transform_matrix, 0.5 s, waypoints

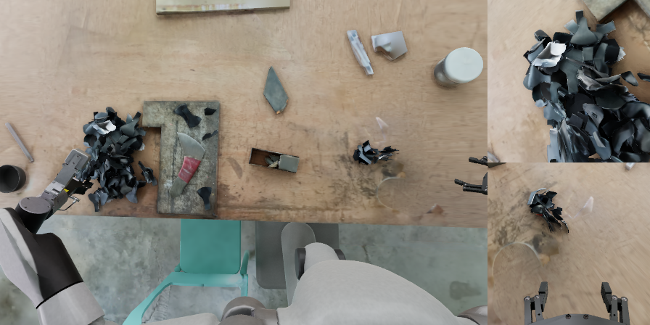R 299 -402 134, 39 58 -71, 82 -57 -3, 69. L 287 785 141, 35 26 -90, -51 -75 -42, 41. Camera 301 192 855, 4 8 -100, -1 -100 -8
right matrix: 0.426 0.818 0.385 0.299 0.575 -0.574 0.583 -0.402 0.699 -0.027 -0.715 0.134; gripper: 0.069
left matrix: 0.785 -0.509 0.353 0.287 -0.605 -0.753 0.259 0.785 0.134 -0.416 -0.899 0.141; gripper: 0.041

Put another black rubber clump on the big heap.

right matrix: 0.426 0.818 0.386 0.299 0.575 -0.574 0.583 -0.402 0.699 -0.027 -0.715 0.134
left matrix: 0.790 -0.507 0.345 0.287 -0.599 -0.757 0.261 0.784 0.129 -0.413 -0.902 0.114; gripper: 0.035
